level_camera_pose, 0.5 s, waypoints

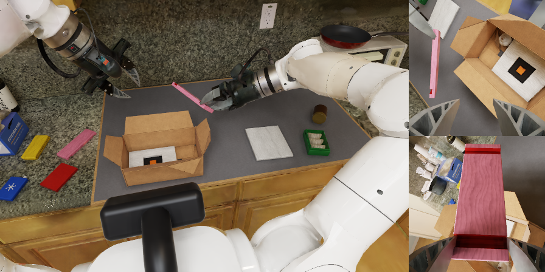R 11 469 609, -85 51 12, 50 72 48, 52. L -181 365 548, 40 86 30, -59 50 -64, 35. Camera 735, 0 69 72, 100 0 0
R503617402415551512550572548052 L455591387540586530441550436035

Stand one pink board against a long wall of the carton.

R488613390408538499533581549011 L455591387540586530441550436034
